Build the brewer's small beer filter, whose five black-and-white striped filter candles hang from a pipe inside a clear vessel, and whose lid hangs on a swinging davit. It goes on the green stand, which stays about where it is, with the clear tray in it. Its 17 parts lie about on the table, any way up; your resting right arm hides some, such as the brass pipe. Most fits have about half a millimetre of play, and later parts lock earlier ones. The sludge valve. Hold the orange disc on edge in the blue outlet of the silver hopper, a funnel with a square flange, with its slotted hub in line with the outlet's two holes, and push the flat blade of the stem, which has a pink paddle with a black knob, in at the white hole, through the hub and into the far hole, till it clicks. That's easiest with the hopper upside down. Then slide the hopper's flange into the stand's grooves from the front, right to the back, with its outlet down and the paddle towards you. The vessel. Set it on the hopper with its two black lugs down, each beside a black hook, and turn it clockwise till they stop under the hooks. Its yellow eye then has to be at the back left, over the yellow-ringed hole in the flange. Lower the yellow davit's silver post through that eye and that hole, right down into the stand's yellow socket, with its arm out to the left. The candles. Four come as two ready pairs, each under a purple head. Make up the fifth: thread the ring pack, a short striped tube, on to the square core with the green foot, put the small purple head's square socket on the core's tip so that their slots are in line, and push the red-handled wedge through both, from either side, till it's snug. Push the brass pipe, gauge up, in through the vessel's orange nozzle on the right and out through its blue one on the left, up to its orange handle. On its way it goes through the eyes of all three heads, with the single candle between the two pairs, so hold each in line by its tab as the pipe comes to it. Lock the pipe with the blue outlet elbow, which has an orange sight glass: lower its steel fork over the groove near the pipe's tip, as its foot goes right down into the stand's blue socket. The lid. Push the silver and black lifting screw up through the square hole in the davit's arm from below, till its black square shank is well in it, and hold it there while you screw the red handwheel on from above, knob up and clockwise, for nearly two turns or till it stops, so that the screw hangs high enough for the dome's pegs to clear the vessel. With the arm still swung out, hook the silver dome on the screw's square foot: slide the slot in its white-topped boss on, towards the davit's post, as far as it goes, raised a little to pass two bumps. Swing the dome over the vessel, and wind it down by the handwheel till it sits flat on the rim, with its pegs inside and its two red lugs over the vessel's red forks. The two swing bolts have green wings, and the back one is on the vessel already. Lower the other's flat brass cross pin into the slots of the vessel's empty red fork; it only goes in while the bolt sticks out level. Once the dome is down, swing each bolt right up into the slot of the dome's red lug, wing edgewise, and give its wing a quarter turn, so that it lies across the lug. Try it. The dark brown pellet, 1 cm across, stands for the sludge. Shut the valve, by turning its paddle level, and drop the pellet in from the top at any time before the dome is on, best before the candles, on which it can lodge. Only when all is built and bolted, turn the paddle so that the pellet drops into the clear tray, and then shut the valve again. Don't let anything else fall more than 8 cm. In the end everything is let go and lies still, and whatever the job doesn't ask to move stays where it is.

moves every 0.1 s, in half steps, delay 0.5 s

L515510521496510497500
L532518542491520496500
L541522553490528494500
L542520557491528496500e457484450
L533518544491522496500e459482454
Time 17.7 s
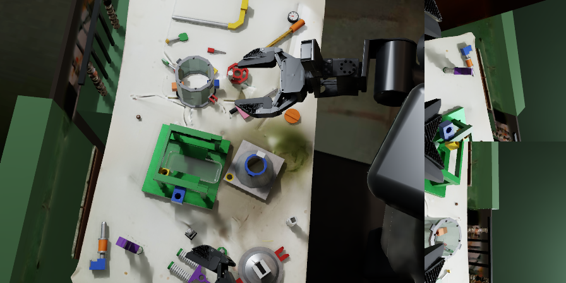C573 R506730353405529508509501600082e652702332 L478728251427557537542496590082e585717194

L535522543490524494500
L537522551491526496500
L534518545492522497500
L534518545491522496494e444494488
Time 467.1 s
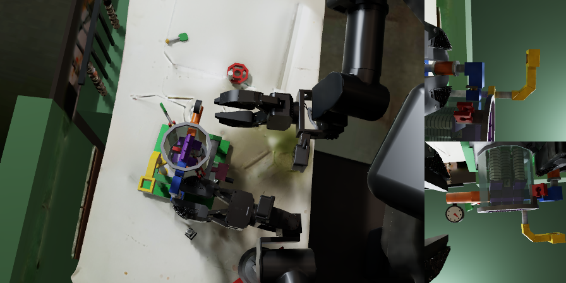C573 R497727337400502506498400505062e583687394 L478745293403499526526499597020e545716198

L499502498
hold
L499502498500500500496
L499502498500500500492
L499502498500500500494
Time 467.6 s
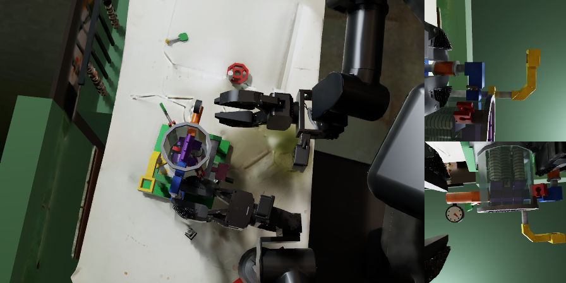C573 R497727337400502506498400505062e583687394 L478745294403499525525499597020e545716198

L499504498
L499504498
L501504497
hold
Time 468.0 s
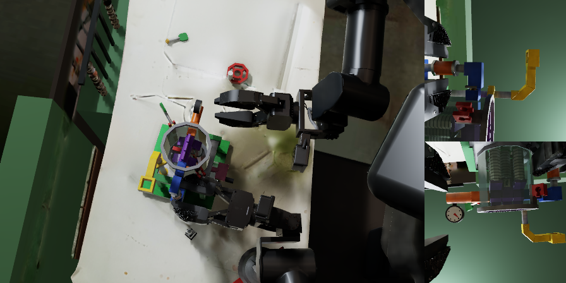C573 R497727337400502506498400505062e583687394 L478745294403499526526498597028e545716198

hold
R517500507497496490500 L509502495
R533502512494490480500 L517502494498504501500
R548498516492486475500 L527502486
R556498517489484470500 L534504478500504500500
R559500519490484467500 L542498463498508496500
R559498519491484469500 L545494448495510494500
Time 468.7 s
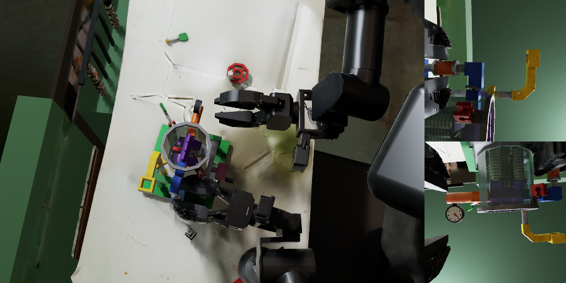C573 R498727337400504505497400506062e584685395 L478745294403499526526498597024e545716198

R562502520490486467500 L524484441489518488500
R561504523488486468500 L504474442484526481500
R551496521489486470495 L488464437482528482500e458384391
R542494526494486471495 L489460438484528481500e468374402
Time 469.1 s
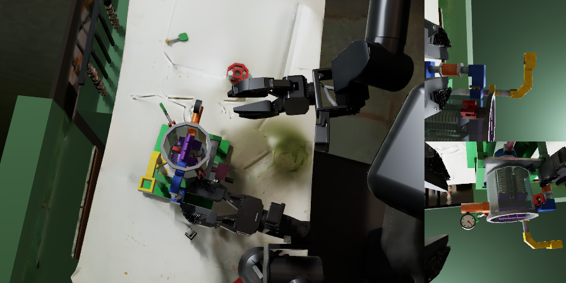C573 R507728341403523494476403510062e596668403 L484745290404499529529498596024e546714193

R535494516493486472495 L489462438482528482500
R530498510493486472500 L491462437483526484500
R520496499494484471500e513500491 L490466440486522485500
R512496494494484470500e496510505 L487468448486520487500
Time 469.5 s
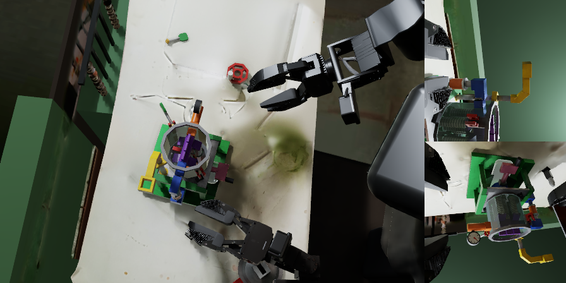C573 R519729343412543481454412514062e629653400 L488742281409510541541502591024e545704176

R499492485493484472500 L489480470493510495500
R495494478493484472500 L491490487
R494496474493484472500
R491496473493484472500
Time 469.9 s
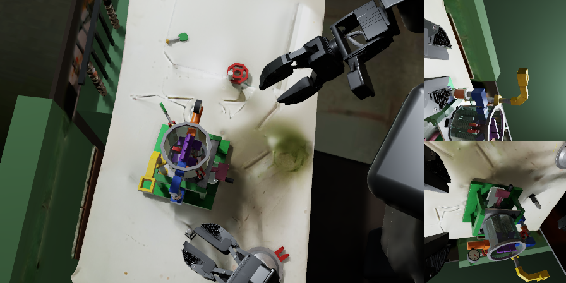C573 R529729344429563467431429513057e644646391 L487734268425530559562504578024e542675157

R491496473494484471500
R491496473494484470500
R490496471492484471495
R488498472493484472495
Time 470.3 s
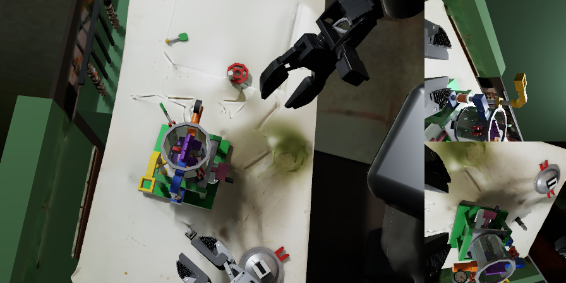C573 R532729339451574454415448508057e638648395 L486731263430535562567505574024e544663152

R489498465490490471494
R489498456487494471500
R488500450486510478500
R487500444486524485500
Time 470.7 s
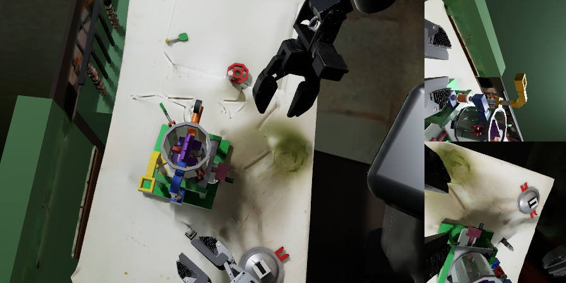C573 R532729332476579444404471500057e621651403 L486731263430535562568505574024e544663152

R495500446487530496500
R500500451490532503500
R506502454492534502500
R506502454490532503500
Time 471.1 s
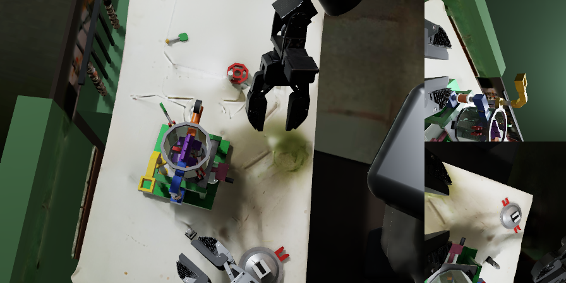C573 R531729323495577436400491497051e604651406 L486731263430535562567505574024e544663152

R504504455490532503495
R502506456490534503495
R496512453490532503494
R491520451490532503500
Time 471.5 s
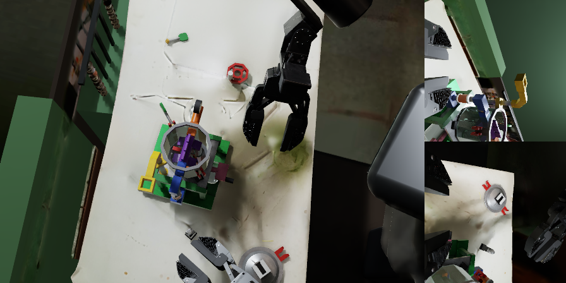C573 R528728313481571432402494521051e602652406 L486731263430535562567505574024e544663152

R481530449490532503500
R474536448489532501500
R467544456491530500500e400548475
R462548461494528501500e407552467
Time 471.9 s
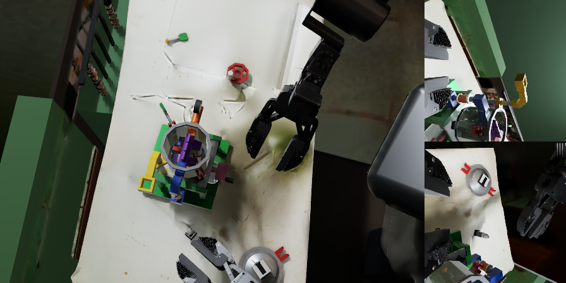C573 R525729304460565435412492547047e600654406 L486731263430535562567505574024e544663152

R469544471496522500500
R468542472496520500500
R454544472495522503500
R454544467495522503500
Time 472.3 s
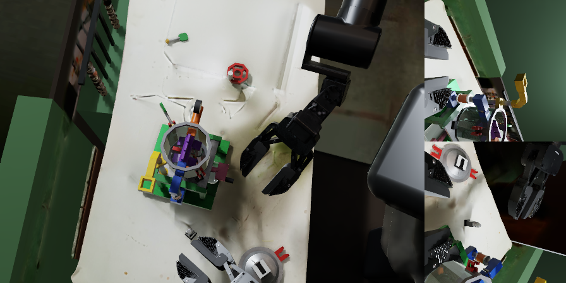C573 R519733294442559443427493568044e585662404 L486731263430535562567505574024e544663152

R453546470495524503495
R456542471494524501495
R461540477496520500500
R470530481496514502500
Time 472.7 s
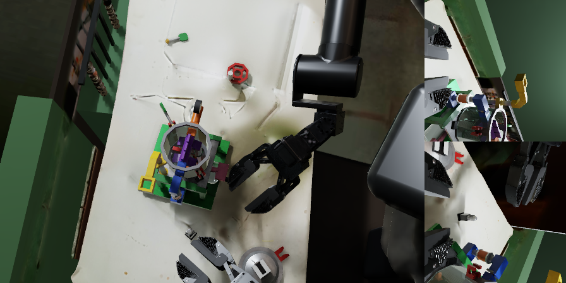C573 R511741288432555452440495580044e570672397 L486731263430535562567505574024e544663152

R475524486496512502500
R478520489498510501500
R482516491498510501500
R485512492498508501500
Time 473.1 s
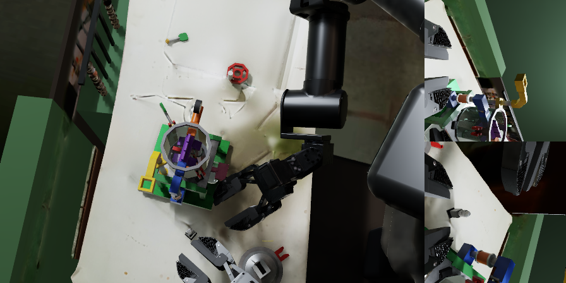C573 R501749282424552462454497589041e562685386 L486731263430535562567505574024e544663152

R489510492498506501500
R488508495
R491510496498504501500
R490508494499506503500
